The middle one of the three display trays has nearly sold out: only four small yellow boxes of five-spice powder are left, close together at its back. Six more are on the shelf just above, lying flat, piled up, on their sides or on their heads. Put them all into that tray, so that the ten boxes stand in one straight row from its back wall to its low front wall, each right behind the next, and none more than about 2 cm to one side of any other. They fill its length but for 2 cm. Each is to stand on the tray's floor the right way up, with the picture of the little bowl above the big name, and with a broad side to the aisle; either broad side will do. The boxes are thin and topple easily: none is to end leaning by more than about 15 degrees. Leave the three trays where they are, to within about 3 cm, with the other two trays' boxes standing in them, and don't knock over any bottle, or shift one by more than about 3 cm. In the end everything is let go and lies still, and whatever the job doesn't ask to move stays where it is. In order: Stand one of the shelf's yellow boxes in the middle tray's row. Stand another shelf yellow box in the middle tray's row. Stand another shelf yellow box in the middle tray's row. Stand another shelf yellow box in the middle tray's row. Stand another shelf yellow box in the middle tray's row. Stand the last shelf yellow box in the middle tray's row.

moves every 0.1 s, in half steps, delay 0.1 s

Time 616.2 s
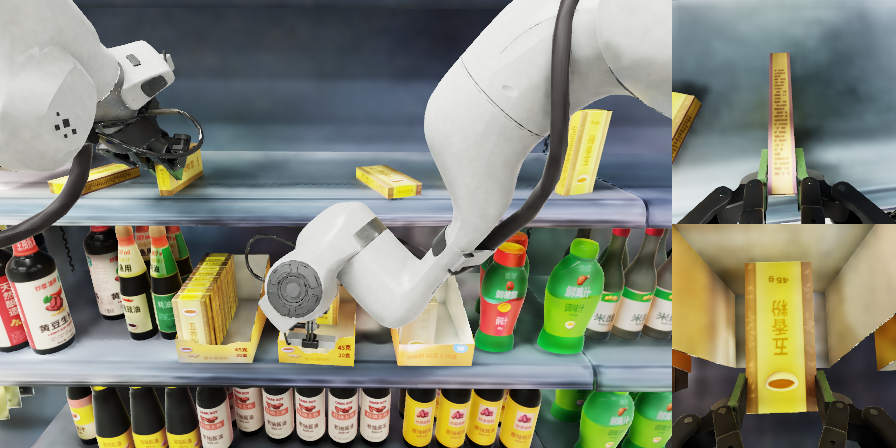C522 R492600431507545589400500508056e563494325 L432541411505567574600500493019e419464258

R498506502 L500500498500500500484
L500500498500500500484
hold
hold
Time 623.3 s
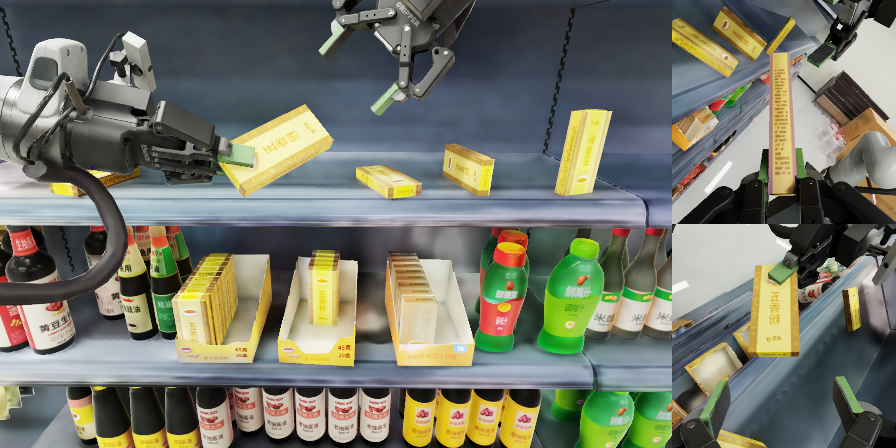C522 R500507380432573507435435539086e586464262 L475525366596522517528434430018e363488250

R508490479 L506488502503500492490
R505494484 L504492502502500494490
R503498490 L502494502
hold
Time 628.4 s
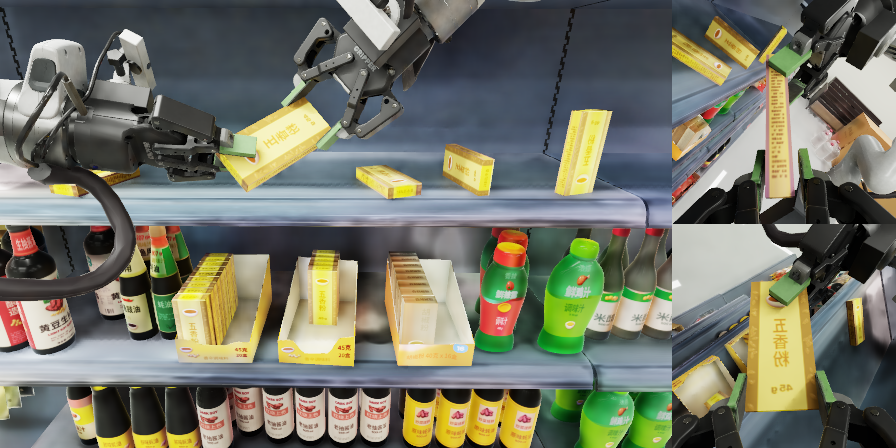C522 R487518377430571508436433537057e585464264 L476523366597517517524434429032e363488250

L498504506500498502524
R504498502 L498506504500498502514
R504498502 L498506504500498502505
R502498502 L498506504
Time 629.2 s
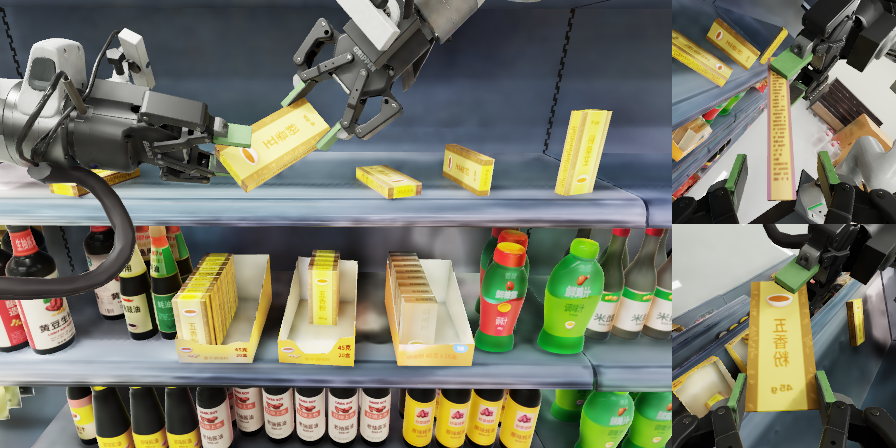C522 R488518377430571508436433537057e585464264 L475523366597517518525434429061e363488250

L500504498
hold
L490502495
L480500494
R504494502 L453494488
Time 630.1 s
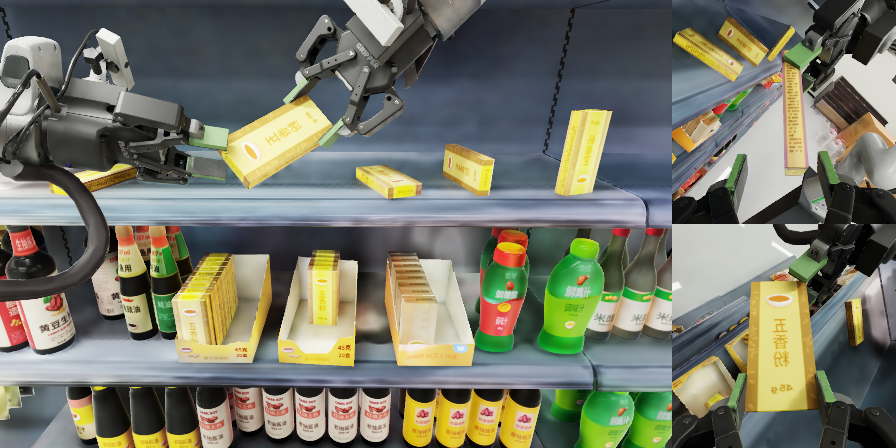C522 R488517377430571507436433537057e585464264 L467524366596520519528434430061e364489245

R527498494498514500490 L470468472519508518526
R535500491496520500490 L486466473524510524526
R541504487494524502490e516504451 L504470478530512530523
R545506485494528504490e516504443 L514474481533514535513
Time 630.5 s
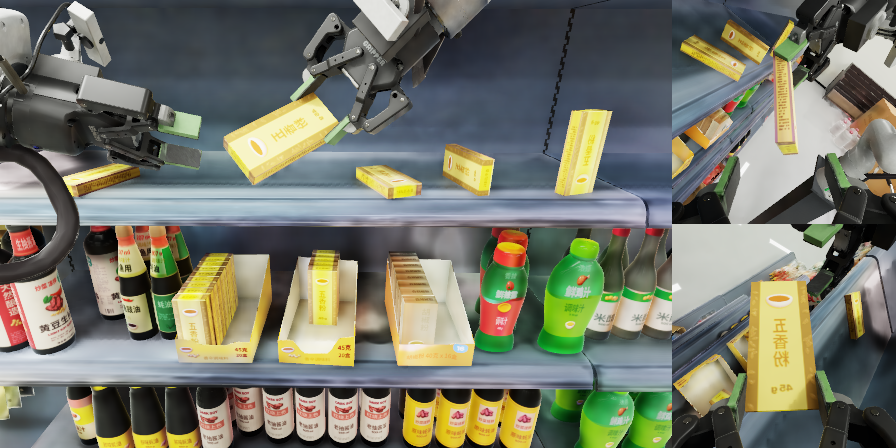C522 R491517378430571509438433542057e586464263 L463520364594527520532445423077e366491239

R549510486494530504490 L523476484535514537500
R549512484494532506490 L529480488537516539500
R552512482491534507490 L535484495537514541500
R554512482491536507490 L538490503539514541500
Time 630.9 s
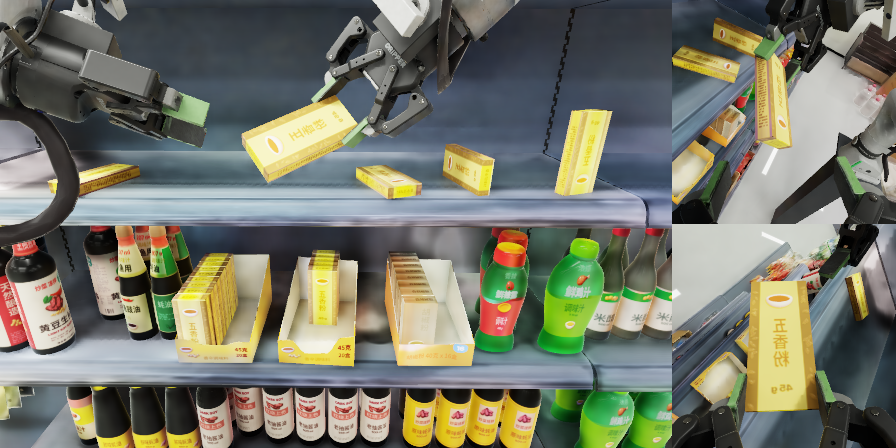C522 R497517377430570513445435553057e587464257 L468516362590539519534465413086e368489237

R558514482491536507490 L544492507539514541500
R560514483491536509490 L548496508539516543500
R564514483489536509490 L553496510539518543500
R566514483489536511490 L557494511539518543500
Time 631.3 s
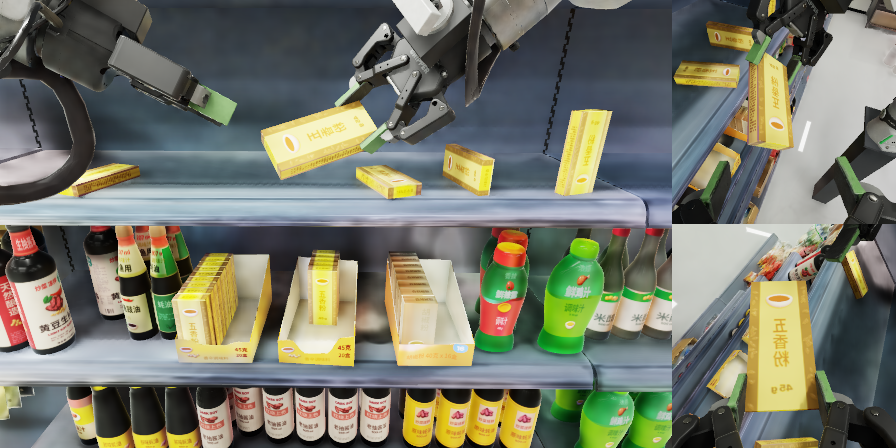C522 R504518376429568519457437564057e588465251 L474513361582552523533489406086e373485238

R569512485489536511490 L561494513539518543500
R569512485487536511490 L561496513539518543500
R571512486487536513490 L563498513539520543500
R572512484487536513490 L563498513539520543500
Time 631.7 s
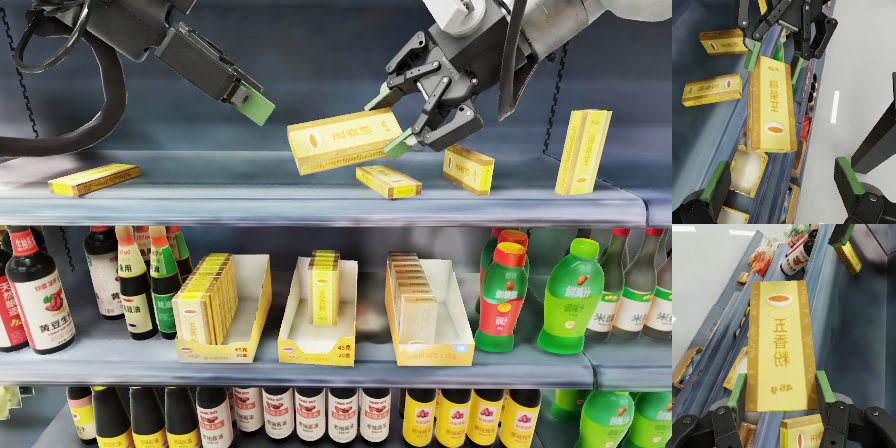C522 R512520375428565524471440575057e589467244 L483511362572563529526514404086e378480240

R570512483487534513490 L559500515535520541500
R564512483489530511490 L553502514531516537500
R555510484491526509490 L543506515526514532500
R539508487494520506490 L525510514516510523500
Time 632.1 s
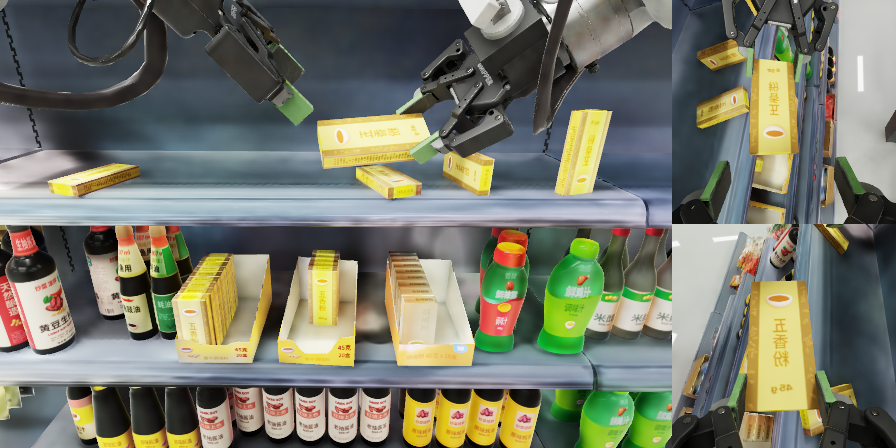C522 R520520374428563529486445582057e590469238 L493509362563569536514535407086e384476243

R533508489496516506490 L515512515512508521500
R529508490496514504490 L509512515513508519500
R529508490496514504490 L509512515513508519500
R531508490496514504490 L509512513513506519500
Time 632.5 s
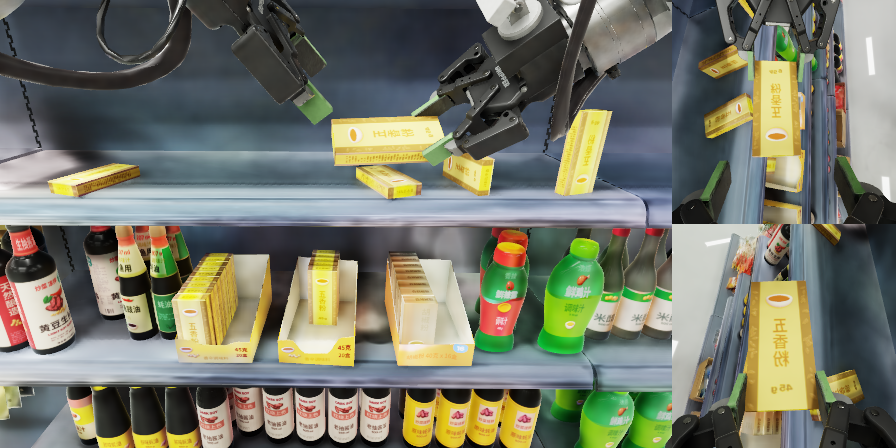C522 R524521373428562531492448585057e590470235 L498508363560570539508543410086e387474244

R529506490496514506490 L509514513511506519500
R529506490496512506490 L509514515511506519500
R527506490498512504490 L505514514509504519500
R521506490498508502490 L499516514507502515500
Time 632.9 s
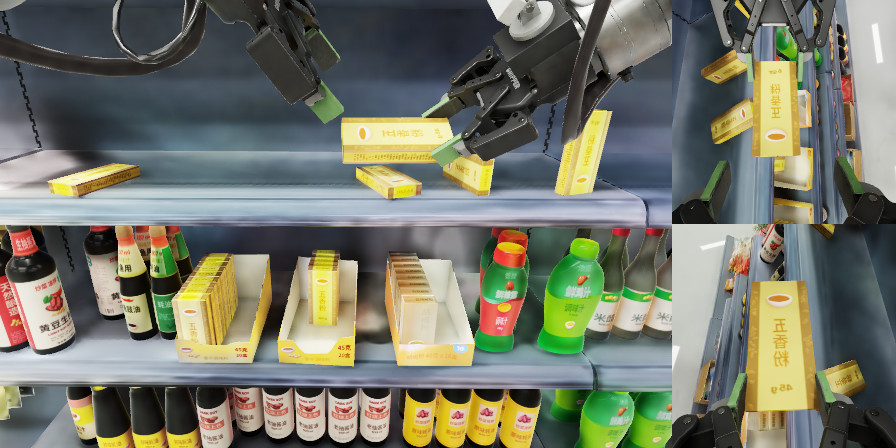C522 R527521373428561533497450586057e590471233 L501507363557571541503548412086e389473245

R515506489500506502490e508510481 L493516513503502512500
R511506489 L489518513501500510500
R511506491 L487518513499500510500
R507506490 L487518513499500510500
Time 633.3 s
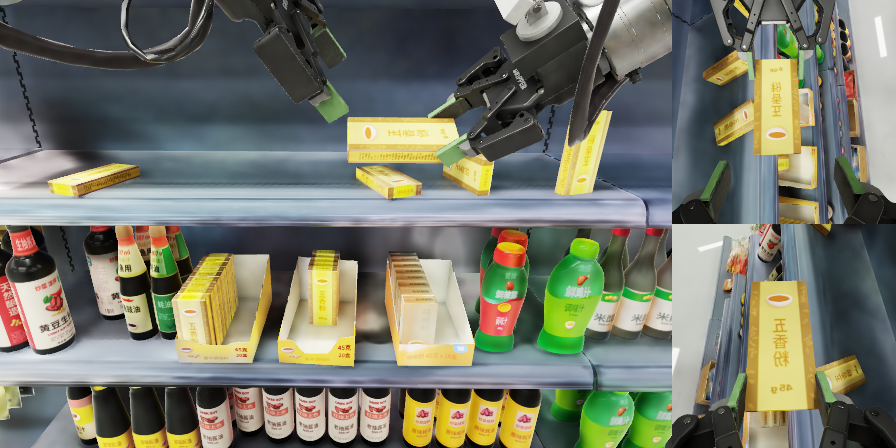C522 R528521373428560534499450587057e591472232 L502507363556571542502550413086e391472245

R505504490 L491516509499502508500
R503502492 L494512504500502506500
L496506498
L498502496
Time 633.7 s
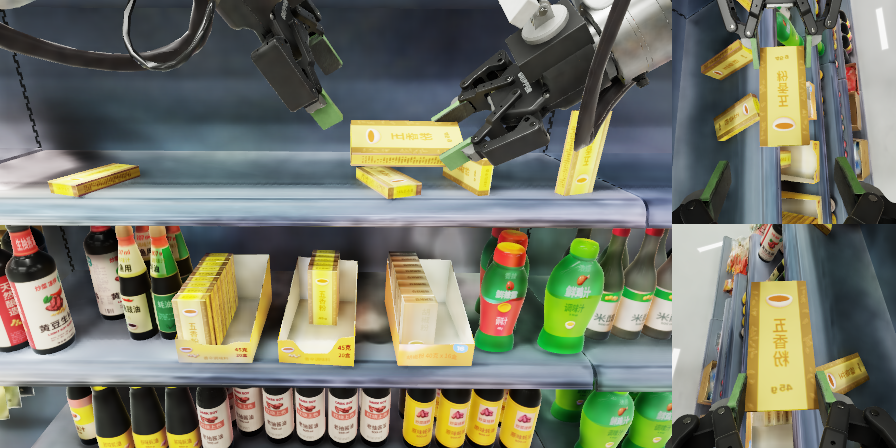C522 R529522371428560534500451587057e591472231 L500509365554573543500551414086e393472245

R500500504 L498500496
R500500506
R500502506
R500502504
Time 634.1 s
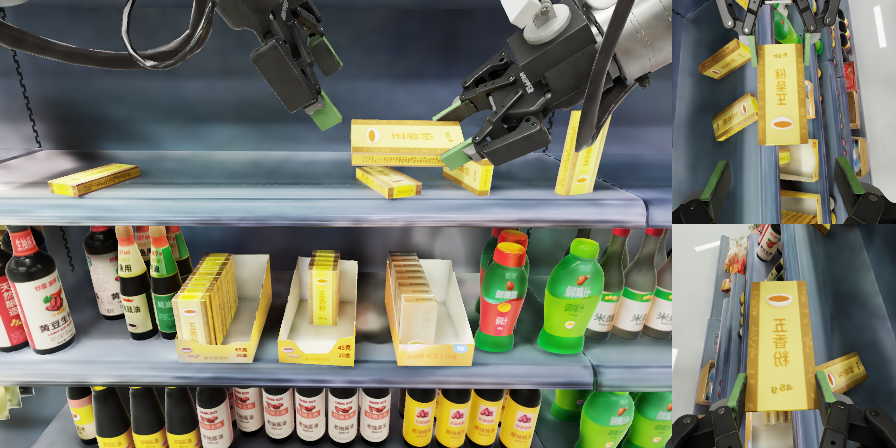C522 R529522371428560535501450587057e592473230 L500509365553573542499550414086e393471245

R498502504
R498502504
R498502504
R498502504
R498502504
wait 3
R500496502
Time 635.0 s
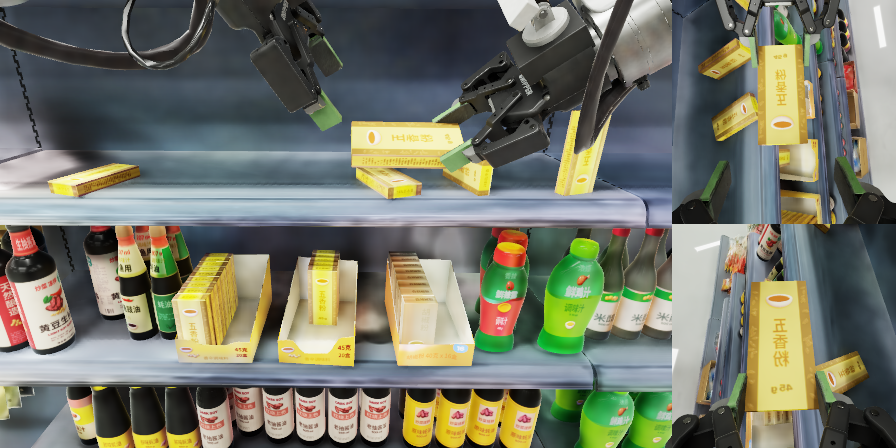C522 R529522371428560535501450587057e592473230 L500509365553573542499550414086e393471245

R500496502
R500496502
hold
hold
hold
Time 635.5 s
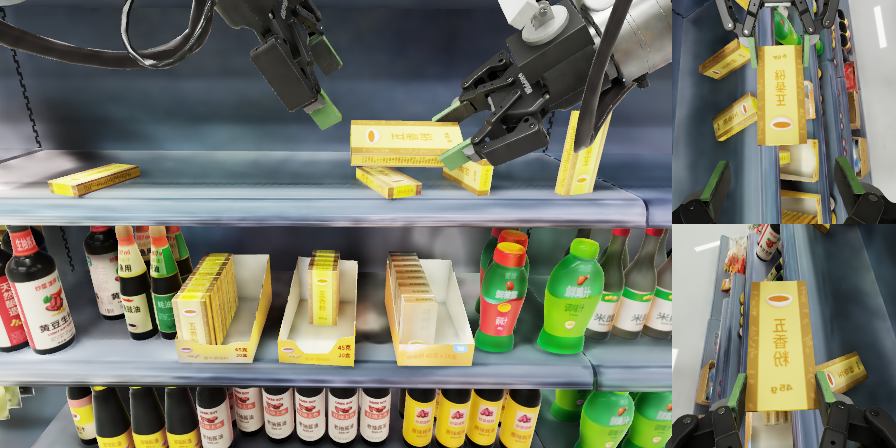C522 R529522371428560535501450587057e592473231 L500509365554573542499551414086e393472245

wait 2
L515520511498500502500
L530538524
L542550533500498502500
L551554542
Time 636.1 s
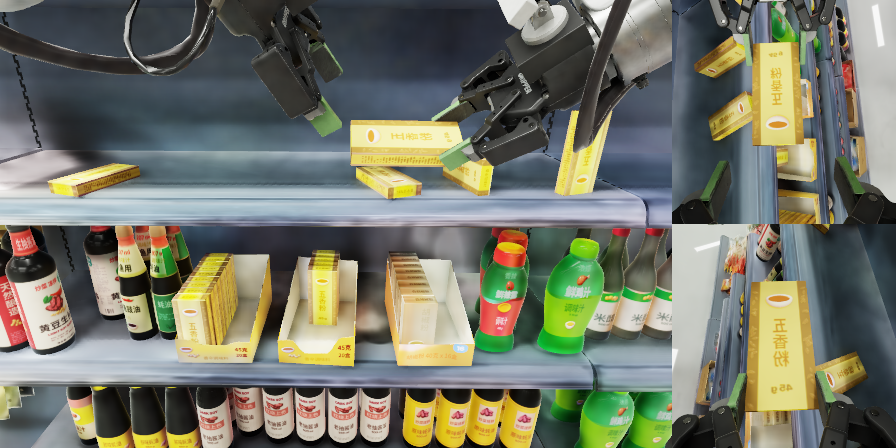C522 R529522371428560535501450587057e592472231 L501512365553574542499550413086e394471246

L553550540
L553544534
L546532528
L540524523
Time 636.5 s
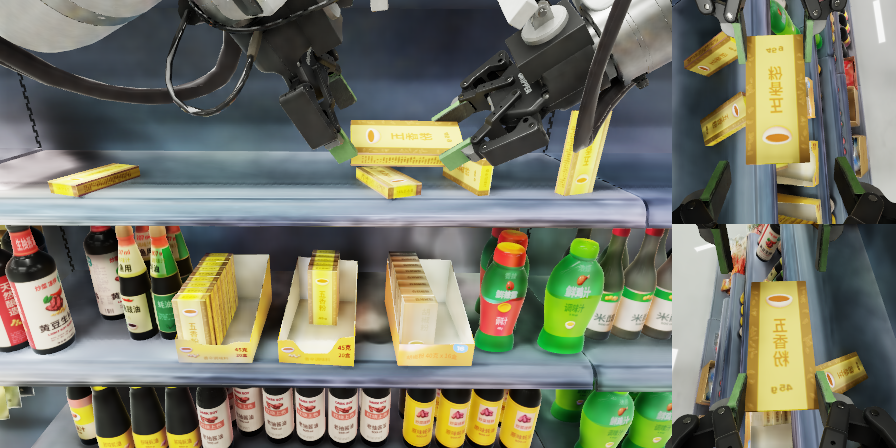C522 R529522371428560535501450587057e592472231 L505520370551575542499549413086e398468251

L535514519
L531508514
L527502512
L525498510
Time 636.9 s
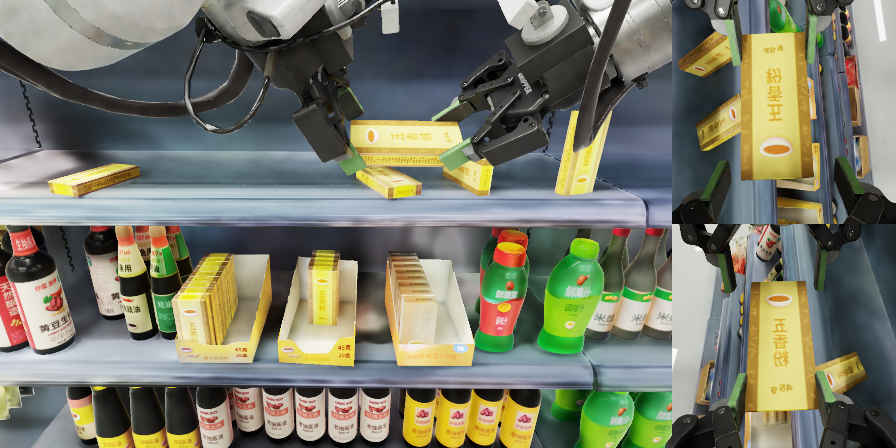C522 R529522371428560535501450587057e592472231 L507523372551575542499550413086e401467254

L523496508500502496460
L523494508500502496460
L523494508500502496460
L519496510500500498470
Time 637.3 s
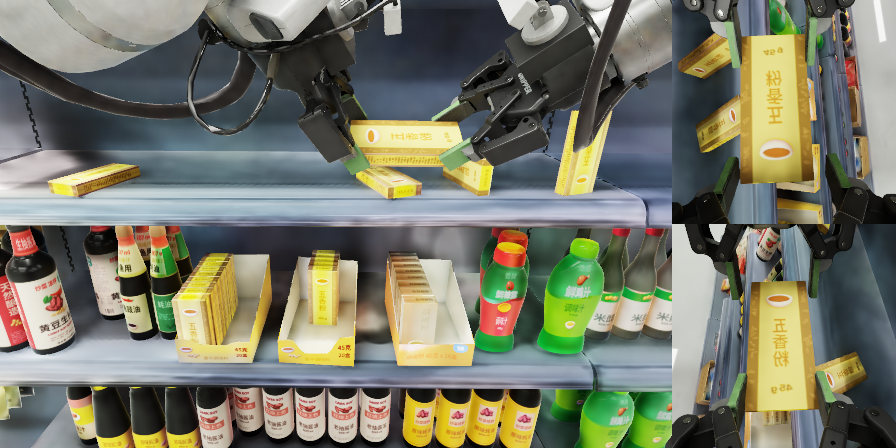C522 R529522371428560535501450587057e592472231 L508523372551575542499550413069e401467254

L513498507500500498480
L510502503500500500486
R496498498 L508502501500500500487
R494498496 L506500498500500500487
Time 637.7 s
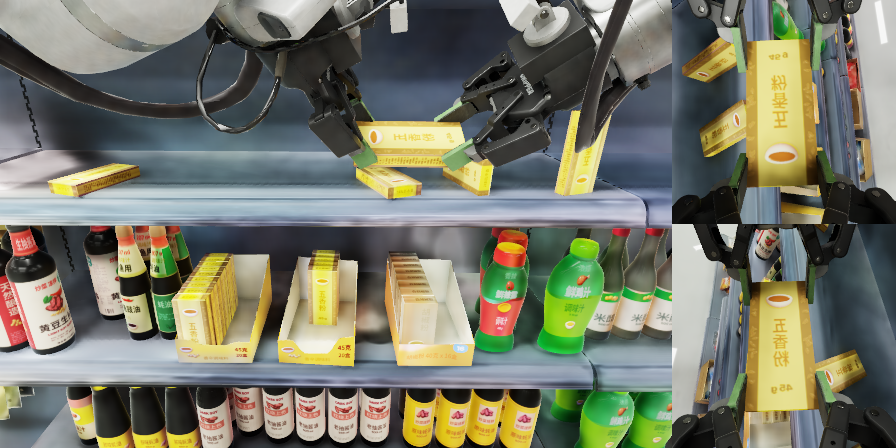C522 R530522372429560536501450586057e591472231 L509522373552574542499550414057e402466256

R492498495 L504500496
R492498493 L504500496
R492498493 L504500496
R492498493 L504500496
R492498493 L504500496
R492498493 L504500496
R492498493498500500529 L504500496
R492498493498498500529 L504500496
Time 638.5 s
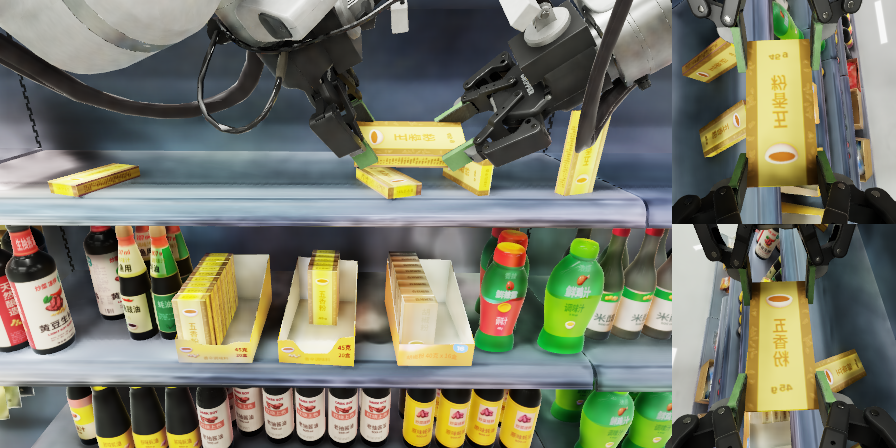C522 R530522372429560536501450586057e591472231 L510522373552574542498550414056e402466256

R492498493498500500528 L504500496
R498500498498500500520
R502504500498502500511 L492496505
R506504500 L490494505
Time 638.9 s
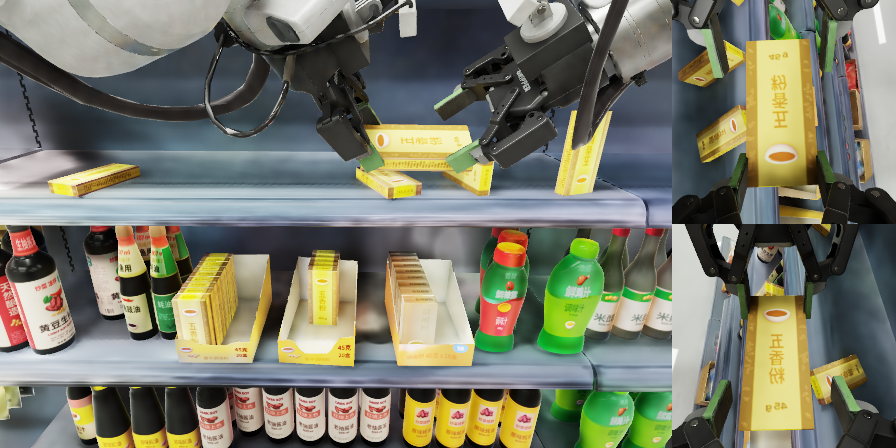C522 R528521371428560535500450587084e591472231 L511523372552574542497550414056e403466256

R506504500 L490496503
R506504500 L488498503
R506504500 L488498503
R506504500 L490498501
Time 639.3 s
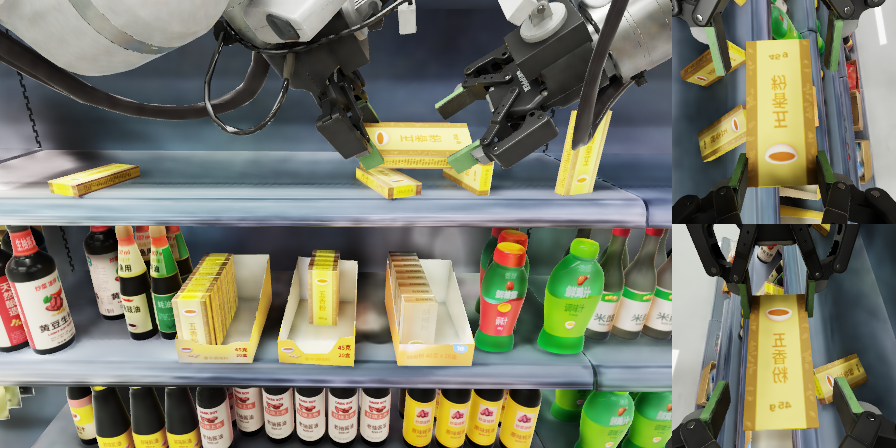C522 R528521371428560535501450587086e591472231 L511522373552574542498550413056e403466256

R506504500 L492498499
R506504500 L496498496
R506504500 L496500496
R512496497 L496502496
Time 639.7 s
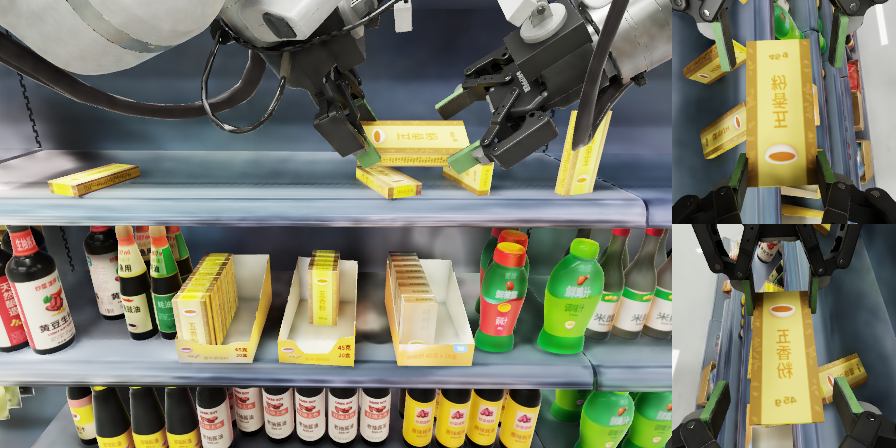C522 R528522371428560535501451587086e591472231 L510522373552574542499550414056e403466256

R519490493 L496504496
R537470483 L494500494
R552452470 L493498491
R549450470 L491496491
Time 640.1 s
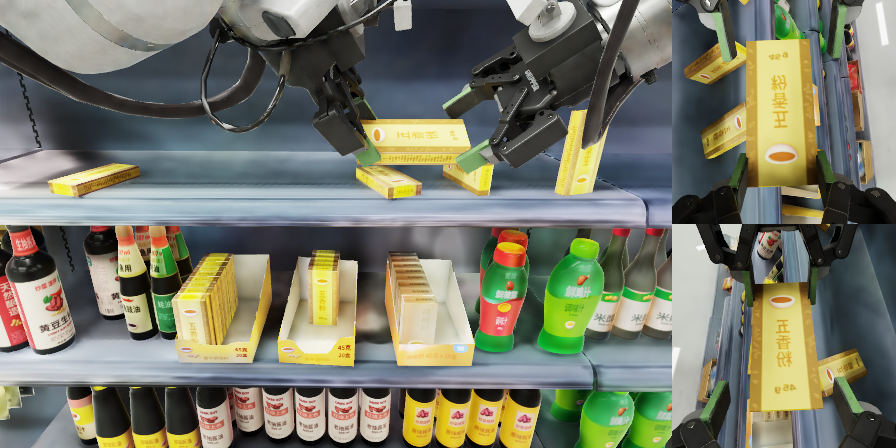C522 R532521371429561535500451587086e592473230 L510522373552574543499550414056e403466256

R546450476500506500500 L489504493505506510490
R541454483496510500500 L488514497510510521490
R539464495492516499475 L488528503517516533490
R536470507490520501475 L489538507523520542490
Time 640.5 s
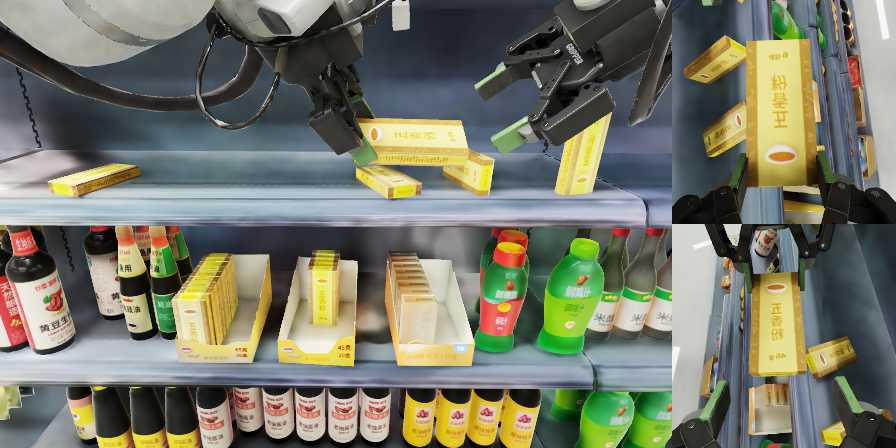C522 R539515368430561537504452587084e591476225 L509522373550575543495552415056e402466255

R531478518488526501477 L491550513526522546490
R526484526486530501487 L493558517526524546490
R519492536484534501500 L494566524526524548490
R517496543484538501500 L494568526528526548490
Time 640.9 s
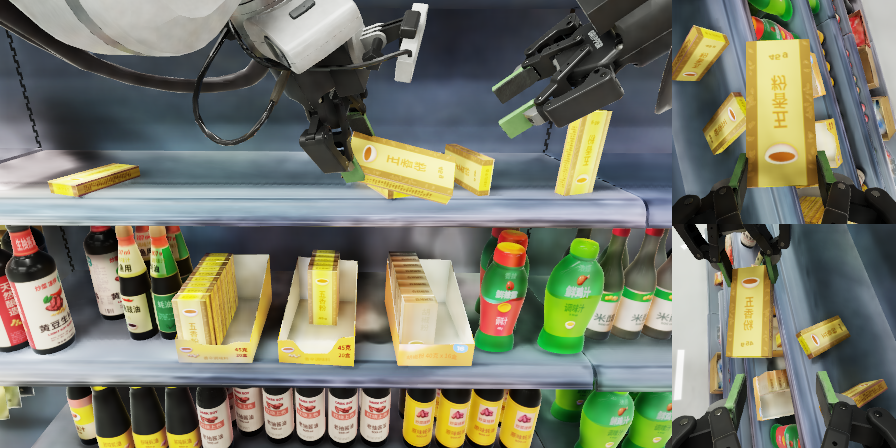C522 R545512370435563541516458589060e588477223 L507528373538579548475559423056e406466254

R514500549484540501500 L496570530528526546490
R514504553484542501500 L498570530529528544490
R514508557486544501500 L498572532527528544490
R511512561486546503500 L496572530527530544490
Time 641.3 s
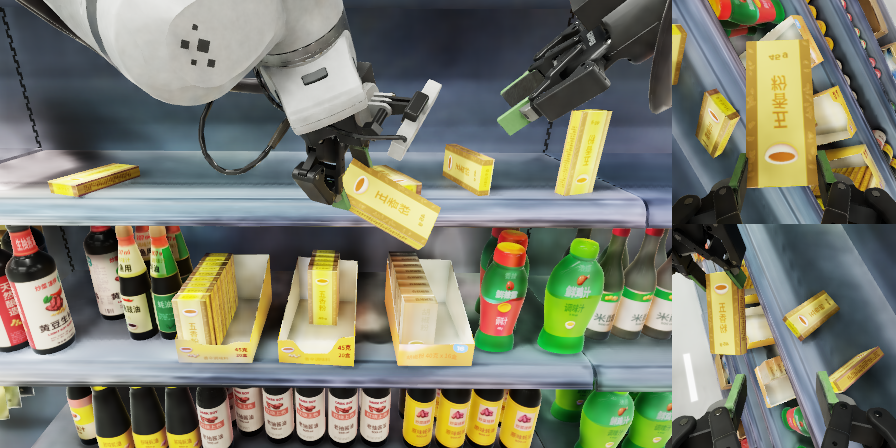C522 R548513375443567548535466588060e583477224 L505537376525579556453560435056e412465255

R511514559488546505500 L496572530527530544490
R511516559487546507500e471486534 L496572528525530544490
R512516557489546507500e471488532 L494572526523530542490
R510518555489546509500 L494572526523530540490
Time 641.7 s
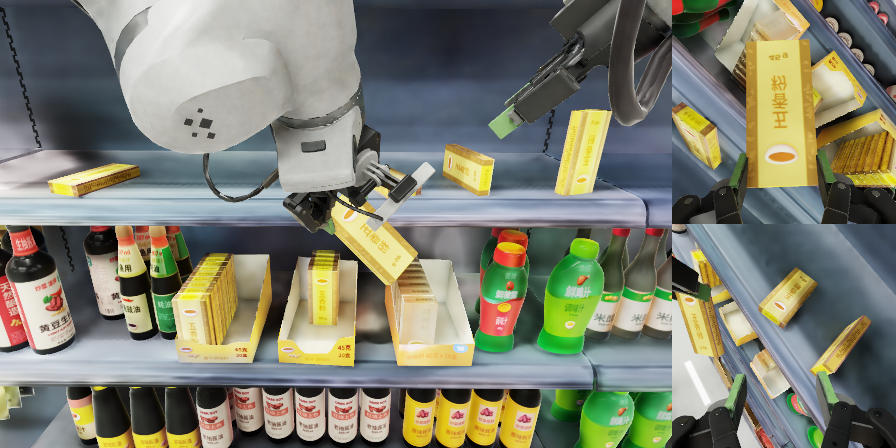C522 R551517382454569555555474579060e577476227 L502547380514576563431553451056e419464258

R510520553491546509500 L492572523521530540490
R512522551493546511500 L492572523521530540490
R512522547495546512500 L492570519519532540490
R513524545495546514500 L492568519519532540490
